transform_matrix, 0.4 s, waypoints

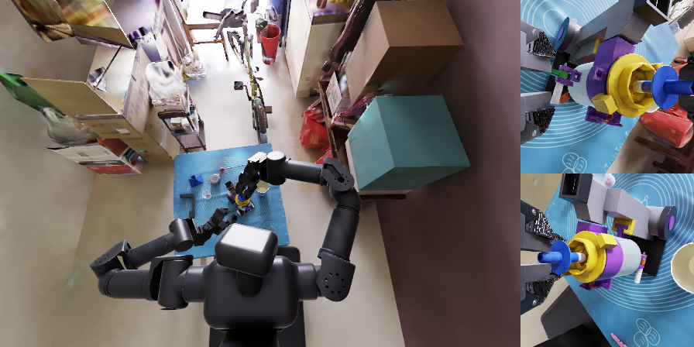R 356 59 291, -35 33 -88, -66 -75 -2, 14. L 283 129 172, 51 -40 -76, -64 -76 -2, 23. Camera 74 -34 1341, 35 0 -94, -2 -100 -1
right matrix: 0.666 -0.656 -0.354 0.356 -0.569 -0.754 0.328 0.059 -0.482 -0.017 -0.876 0.291; gripper: 0.014
left matrix: 0.573 -0.644 0.506 0.283 -0.504 -0.765 -0.402 0.129 0.646 -0.025 -0.763 0.172; gripper: 0.023

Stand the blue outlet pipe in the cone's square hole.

right matrix: 0.668 -0.655 -0.353 0.357 -0.568 -0.755 0.326 0.060 -0.480 -0.017 -0.877 0.280; gripper: 0.000
left matrix: 0.573 -0.644 0.508 0.283 -0.504 -0.765 -0.401 0.129 0.647 -0.026 -0.762 0.172
